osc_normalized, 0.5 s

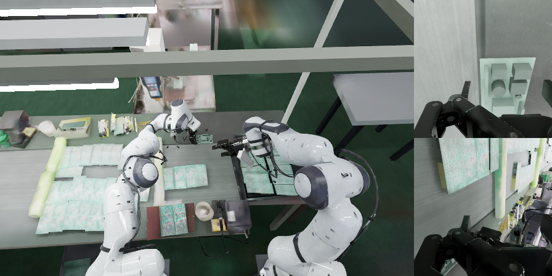R 556 -45 181, 9 84 -54, -2 54 84, 88. L 760 68 18, 0 -25 -97, 100 1 0, 88. Camera -88 40 1250, 57 -3 -82, -4 -100 0

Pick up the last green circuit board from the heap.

[0.147, -0.062, 0.184, 0.548, 0.004, -0.067, -1.00, -0.001, -0.008, -0.036, -0.007, 0.002, -0.002, 0.02]
